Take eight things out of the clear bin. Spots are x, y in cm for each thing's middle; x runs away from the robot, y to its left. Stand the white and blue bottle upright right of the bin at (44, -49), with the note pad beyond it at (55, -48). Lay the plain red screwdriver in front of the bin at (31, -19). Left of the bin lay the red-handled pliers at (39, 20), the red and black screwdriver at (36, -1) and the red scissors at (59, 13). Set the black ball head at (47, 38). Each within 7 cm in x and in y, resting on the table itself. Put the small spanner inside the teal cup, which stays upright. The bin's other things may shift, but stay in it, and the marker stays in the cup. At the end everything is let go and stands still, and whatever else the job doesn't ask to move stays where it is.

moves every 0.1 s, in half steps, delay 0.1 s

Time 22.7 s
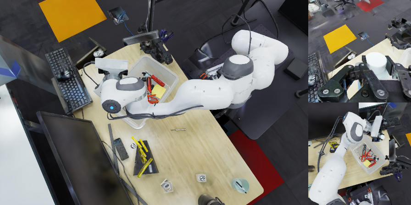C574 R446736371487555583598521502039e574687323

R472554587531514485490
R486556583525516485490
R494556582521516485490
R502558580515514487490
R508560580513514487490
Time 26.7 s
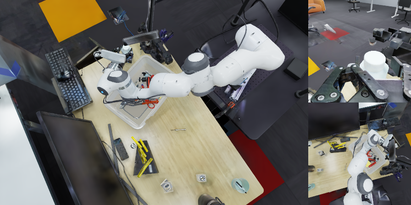C574 R456780419528529592596499471062e549720345

hold
hold
hold
hold
hold
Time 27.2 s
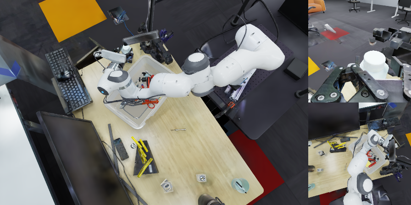C574 R456780419527529592596499472062e549719344

hold
hold
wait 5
R498488498
R498474496
R491442490498498502500
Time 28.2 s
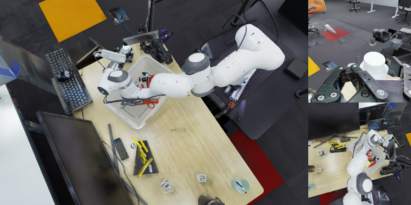C574 R456778419527529592596500472062e550718344

R487416481494498502500
R490420459486502507500
R495436442477506511500
R518466427469516513500
R538488418467522510500
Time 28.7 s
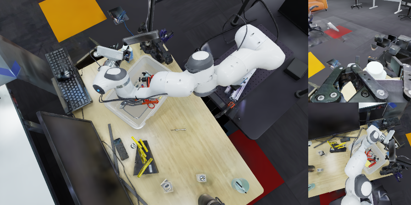C574 R453766413525535590596503472062e551711342

R550504414465526510500
R556514415465530512500
R560516415467532514500
R562516415467534514500
R564514415467534516500
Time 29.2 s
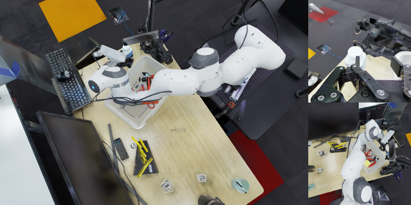C574 R461766398534555577591503458062e553702340

R562514413467534516500
R561516409467536518500
R557520407467538520500
R549524404467540522500
R541526406467540524500
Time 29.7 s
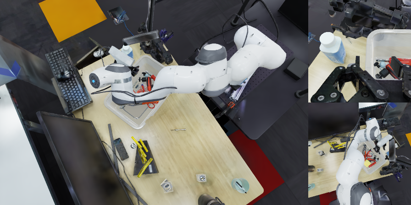C574 R470770383540572557580502441062e558692338

R529530409469540526500
R522530411469540526500
R514534411471540529500
R508534410473540529500
R502536410474540531500
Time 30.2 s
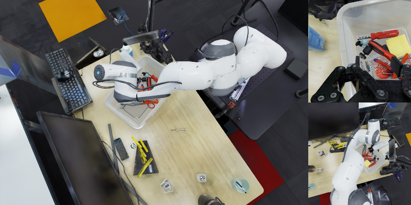C574 R473778366535589530562502422062e563683336

R498536412476540531500
R492538412478540531500
R488538413478538531500
R484538417480538531500
R484532425483534527500
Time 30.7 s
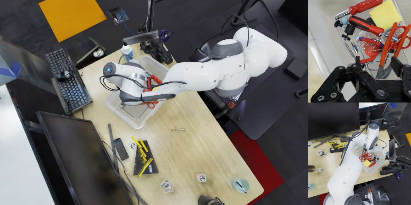C574 R471786353522597513544502410062e568679333

R487524437487528523500
R487518445489524519500
R488512451489520515500
R488508455489518513500
R490504459491516512500
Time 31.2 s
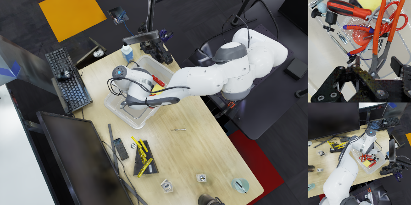C574 R469793345508600505530503405062e572678330

R490502463492514510500
R492498466492510508500
R492498466492510506500
R492500464492510506500
R492500464492510506500
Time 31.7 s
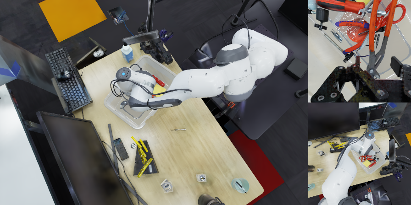C574 R468795342503600503524503403062e573678328

R494498468494508504500
R495494474494504504500
R495492476494504502500
R495492478494502502500
R495492478494502500500
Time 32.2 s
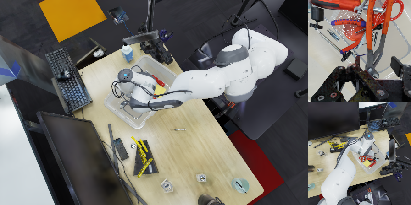C574 R467796341500600502521502402062e574678328

R497492480
R497494486
R494496492
R496498498
R496502502
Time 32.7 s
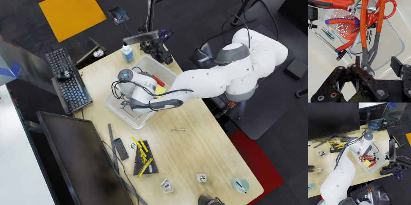C574 R467794338500600500520500402062e574677328

R496502504
R496502502
R496502502
hold
hold
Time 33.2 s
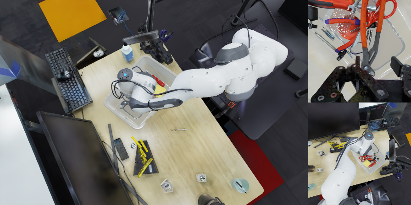C574 R467794338500600499520499402062e574677329

hold
hold
hold
hold
hold
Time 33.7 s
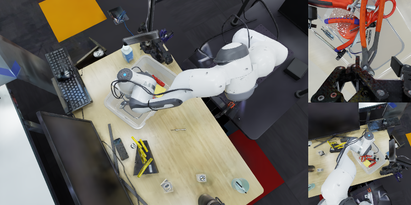C574 R467794338500600499520499402062e573678329

R498502504
R498518504
R498534504
R498558504
R496574504502498500500
R492582504
R488582501
R486570501500496506500
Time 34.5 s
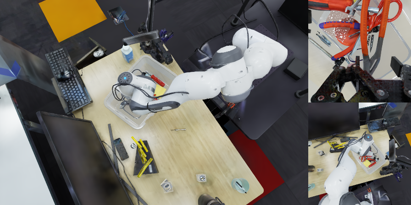C574 R469806338503600500520500402062e571683328

R486556499500496506500
R486534499500498506500
R486516497498498506500
R488506497498498506500
R488500497498498506500
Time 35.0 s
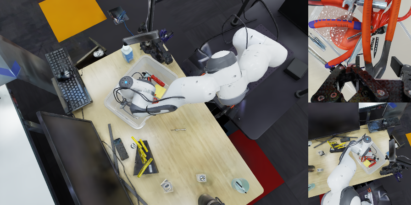C574 R468813339503600502521501402062e568688327

R490500498498498506500
R490500498498498506500
R494502500
hold
R502504502
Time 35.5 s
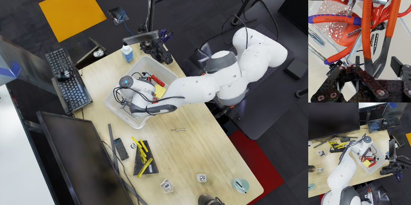C574 R466813338501600500522500402062e568688327

R504502502
R504502502500500500460
R504500500500500500460
R504500500500502500460
R504498500500502500460
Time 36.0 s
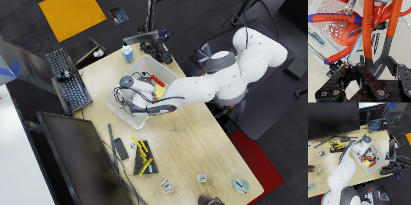C574 R466813338500600500522500402044e568688327

R504498500500500500460
R504498500500500500460
R504498500500500500460
R504498500
R504498500
R504498500
R504498500
R504482500
R504466500
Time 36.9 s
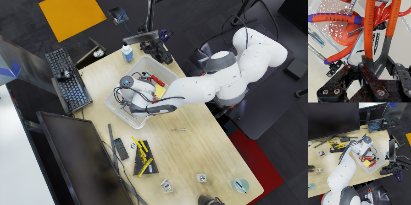C574 R466813338500600500522500402041e568688327

R506434500
R504402498
R504360496
R510332493
R516322493
